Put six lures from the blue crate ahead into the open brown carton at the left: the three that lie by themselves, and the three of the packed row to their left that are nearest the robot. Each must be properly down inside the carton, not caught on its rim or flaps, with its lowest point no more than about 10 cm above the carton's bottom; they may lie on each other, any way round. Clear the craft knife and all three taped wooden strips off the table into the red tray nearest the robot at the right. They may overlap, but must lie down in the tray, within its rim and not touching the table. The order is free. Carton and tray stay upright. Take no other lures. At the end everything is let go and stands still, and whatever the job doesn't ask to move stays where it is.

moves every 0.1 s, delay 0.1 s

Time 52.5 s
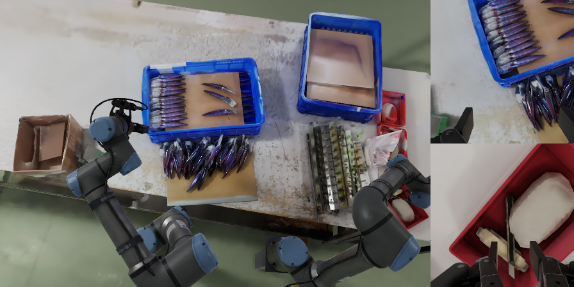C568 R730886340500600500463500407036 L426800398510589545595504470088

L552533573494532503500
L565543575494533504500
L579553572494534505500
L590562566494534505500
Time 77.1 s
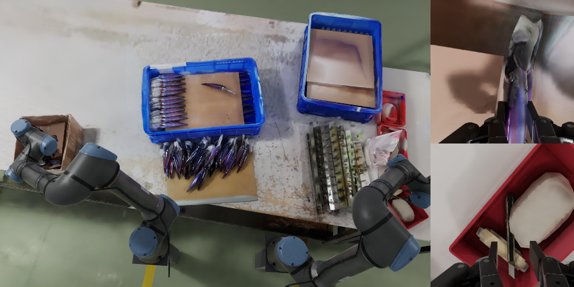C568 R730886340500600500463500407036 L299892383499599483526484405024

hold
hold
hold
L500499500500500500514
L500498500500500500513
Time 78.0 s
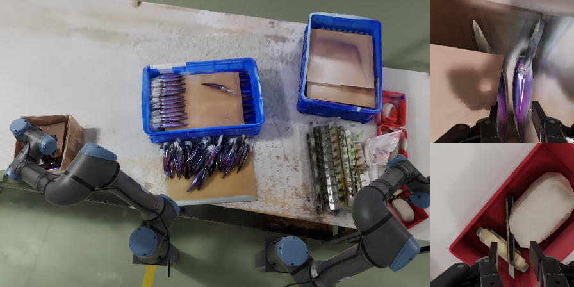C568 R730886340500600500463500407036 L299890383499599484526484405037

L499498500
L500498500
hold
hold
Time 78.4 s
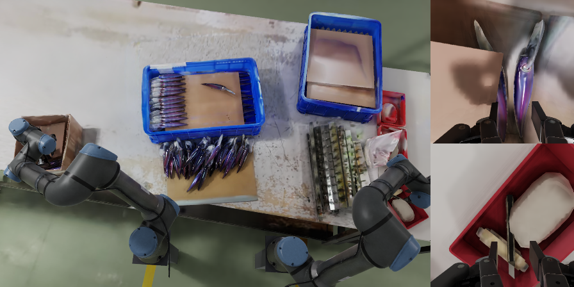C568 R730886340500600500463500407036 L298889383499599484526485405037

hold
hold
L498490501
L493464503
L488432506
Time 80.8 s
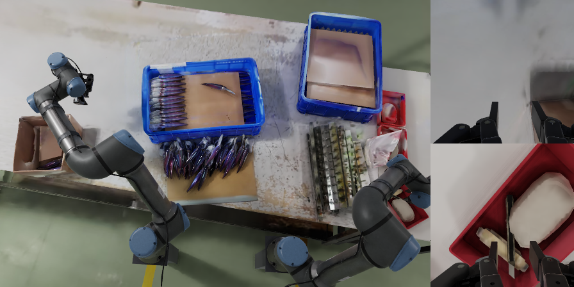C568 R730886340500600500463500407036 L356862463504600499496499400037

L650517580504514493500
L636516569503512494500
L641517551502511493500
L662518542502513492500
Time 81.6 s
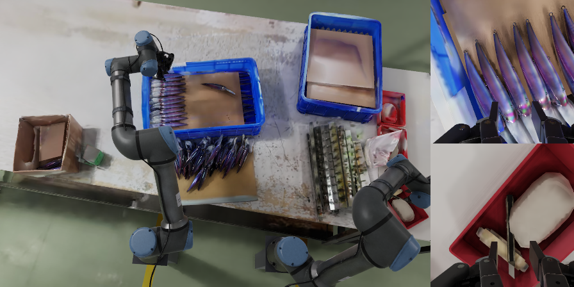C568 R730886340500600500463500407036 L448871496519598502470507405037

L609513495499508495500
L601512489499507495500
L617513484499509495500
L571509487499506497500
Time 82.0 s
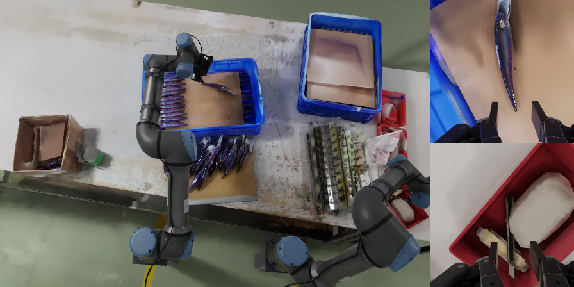C568 R730886340500600500463500407036 L493875495526597499460510409037

L530505494
L507503498
hold
hold
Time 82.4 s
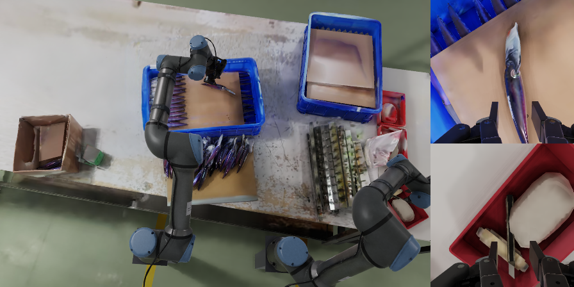C568 R730886340500600500463500407036 L506877493528596497456510411037

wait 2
L501506500499497501500
L502512499498495501500
L503517499496494502500
L503518498496495501500
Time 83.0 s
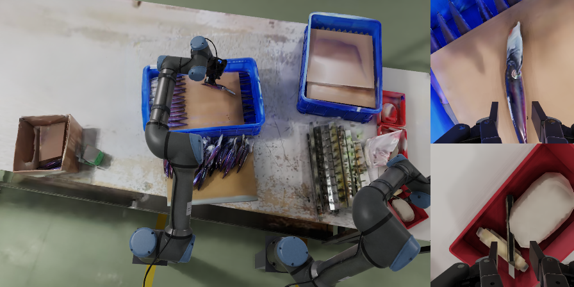C568 R730886340500600500463500407036 L506879493527596497460508409037

L502517499496495502500
L502517498496494502500
L502517499496494502500
L502517499496494502500
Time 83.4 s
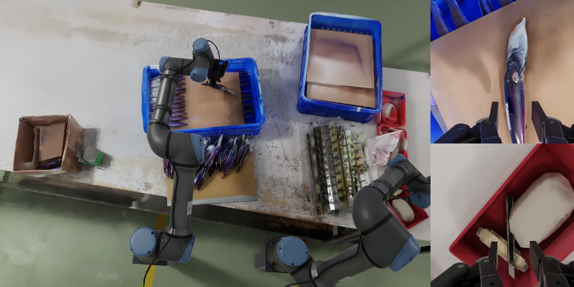C568 R730886340500600500463500407036 L507885492525596494466503406037

L502513499498497501500
L502509499
L501504499500500500463
L501499500500500500463
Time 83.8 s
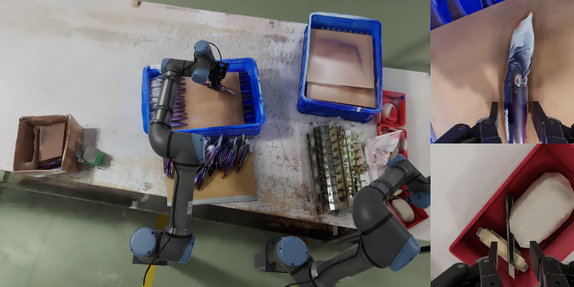C568 R730886340500600500463500407036 L507889492525597492470500405036

L500498500500500500466
L500498500500500500476
L500500500500500500476
L500499500500500500476
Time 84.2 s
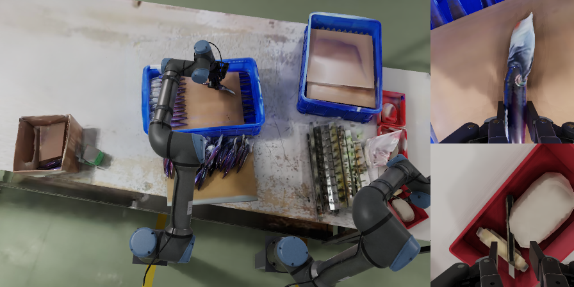C568 R730886340500600500463500407036 L507889492525597492470500405024

L500496500
L500493500
L500488501
L500484501
L500483501
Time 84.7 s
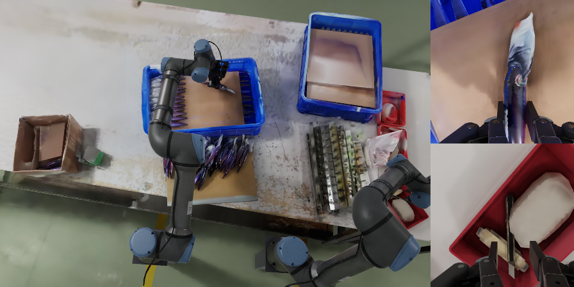C568 R730886340500600500463500407036 L507886492525597492470500405024

L500485500
L500485500
L500484500
L500484500
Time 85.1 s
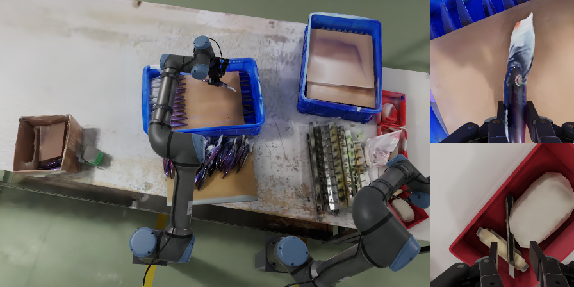C568 R730886340500600500463500407036 L507881492525597492470500405024

L500484500
L500492500
hold
L500502500
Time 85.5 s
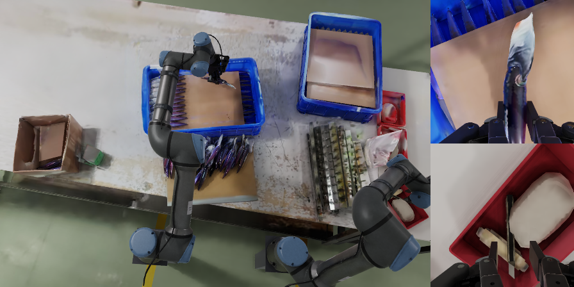C568 R730886340500600500463500407036 L507875492525597492470500405024

hold
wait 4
L490499502
L462496509501498502490
L419492516501495503490
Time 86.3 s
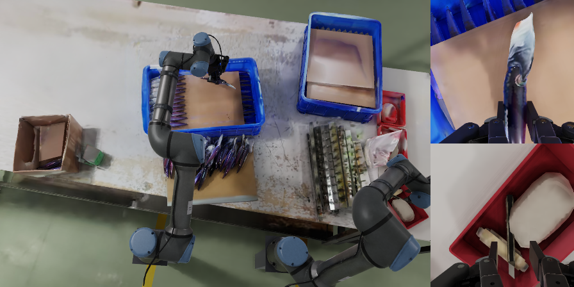C568 R730886340500600500463500407036 L504876493524597492470500405024

L374485519502492505490
L337480513502491506490
L386485506502494505490
L370483495501493506490
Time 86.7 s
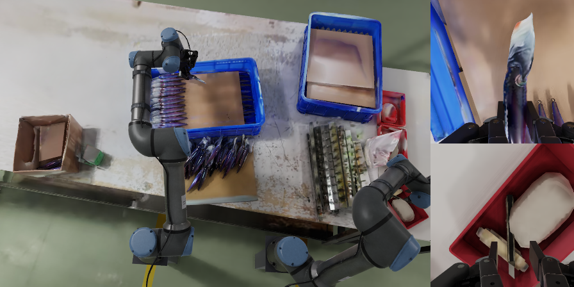C568 R730886340500600500463500407036 L454871497518598496480500402024

L340482479501490507490
L356484479500491506490
L355483462500491506490
L338481439498490507490
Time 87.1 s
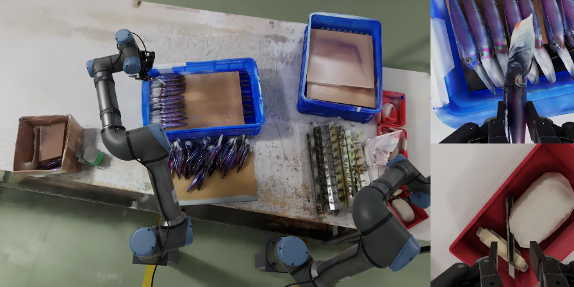C568 R730886340500600500463500407036 L410867490512599498489499401024

L355484443498491507490
L367483429497491507490
L362484406496490507490
L378485414497491505490
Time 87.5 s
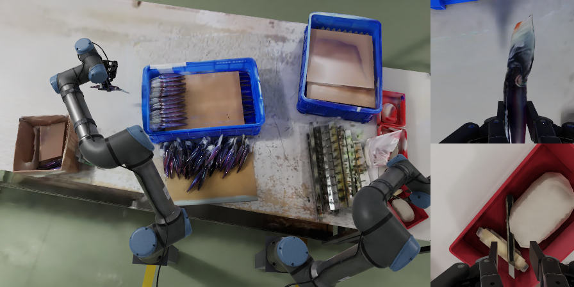C568 R730886340500600500463500407036 L360862467504600495501495400024

L398486408497491504490
L402487393495491504490
L415488403495491504490
L436489410496493503490
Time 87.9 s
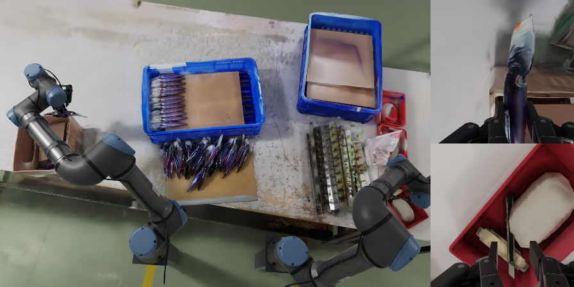C568 R730886340500600500463500407036 L315856423499599488515489402024

L444491406496493503490
L435490383494491503490
L459492412495494502490
L477495445497496501490
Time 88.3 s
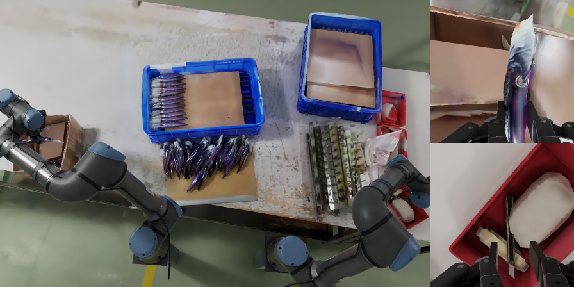C568 R730886340500600500463500407036 L298854394498599483523484404024

L491497476
L498498494
L500498499
L500498499
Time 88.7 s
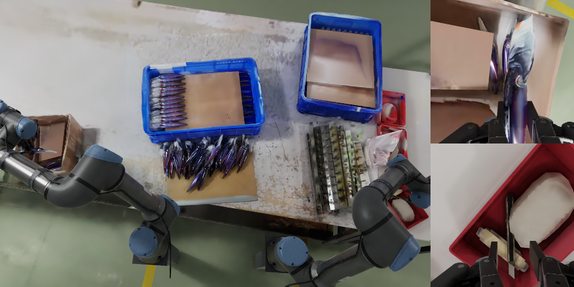C568 R730886340500600500463500407036 L295854384498598482525483405024

L500498499
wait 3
L499512500
L499542501
L502578500
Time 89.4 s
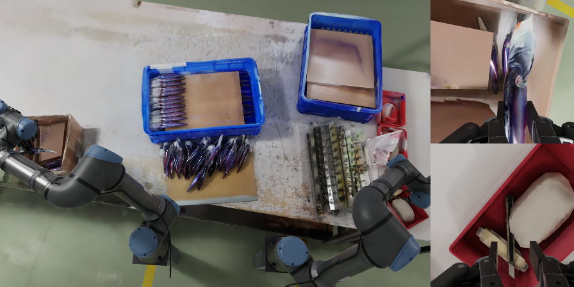C568 R730886340500600500463500407036 L294858384497598482525483405024

L508600497
L514595494
L513568494
L508533497
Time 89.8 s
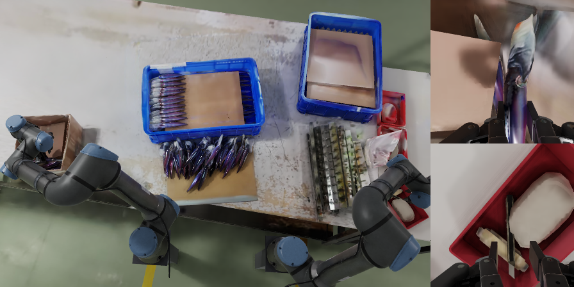C568 R730886340500600500463500407035 L297887382497598482525483405024

L503510500
L501502500
L501502500
L501502500
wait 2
L500500500500500500514
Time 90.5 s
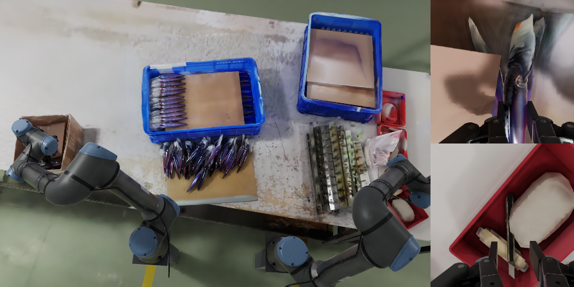C568 R730886340500600500463500407035 L299892382498598482525483405024

L500499501500500500514
L499493501500500500514
L499488501500500500505
L498489501
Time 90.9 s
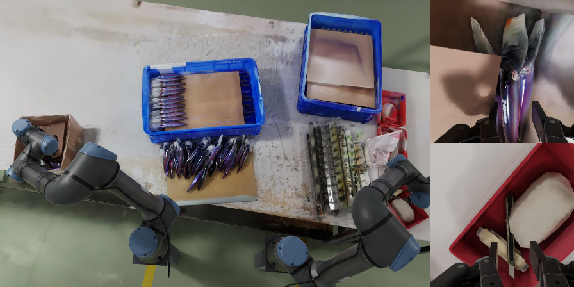C568 R730886340500600500463500407035 L299891382498598481525482405038

L499493500
L499497500
L499498500
L499498500
L499498500
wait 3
L497489501
L492463504
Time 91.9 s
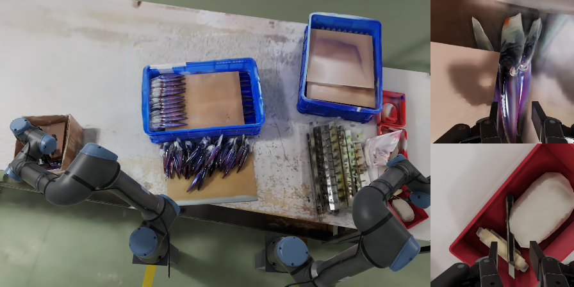C568 R730886340500600500463500407035 L298889382498598481525483405037

L489431506
L490411505
L495412502
L498436500
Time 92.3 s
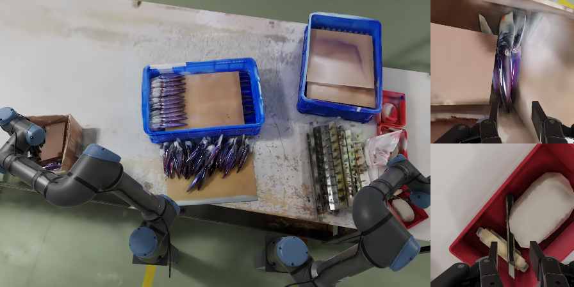C568 R730886340500600500463500407035 L295865384498598482525483405037

L500469500
L500493500
hold
hold
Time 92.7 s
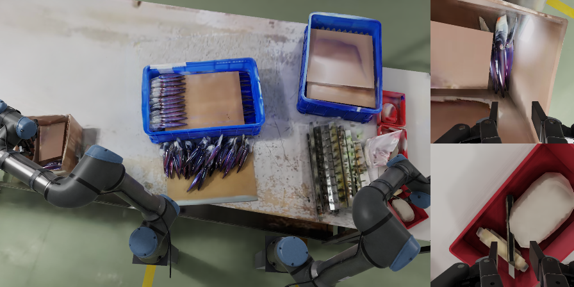C568 R730886340500600500463500407035 L295853384498598482525483405037

hold
L508502509501500499500
L532507532502502498500
L569514565504504495500
L610519590505505492500
L582513564503503494500
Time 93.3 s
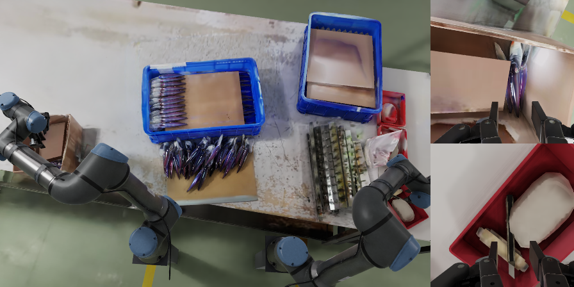C568 R730886340500600500463500407035 L315857403502599486521486403037

L604515565503504493500
L636518568502505491500
L622516560502505491500
L631513546500505491500
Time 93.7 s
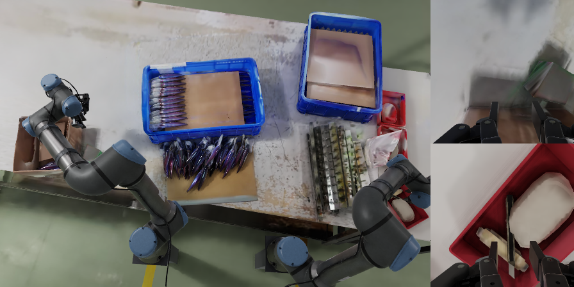C568 R730886340500600500463500407035 L359863428512599488514487402037

L654514536499505490500
L638514530498504491500
L629511513497504491500
L632510501495504491500
